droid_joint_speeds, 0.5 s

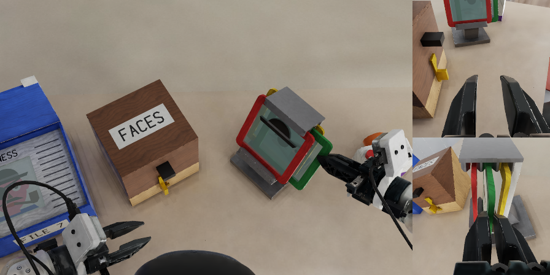R joints -26 -57 0 12 59 37 48, 345 -172 127, 54 79 -30, 67 -62 -42, 5. L joints 22 65 5 -36 -47 5 -33, 211 107 108, 52 -81 -27, -84 -54 0, 21. Camera -3 -3 859, 45 3 -89, 7 -100 1

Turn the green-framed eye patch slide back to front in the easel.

[-0.13, 0.07, 0.07, 0.05, -0.03, 0.02, -0.06, 1.00, 0.00, 0.00, 0.00, 0.00, 0.00, 0.00, 0.00, 0.72]
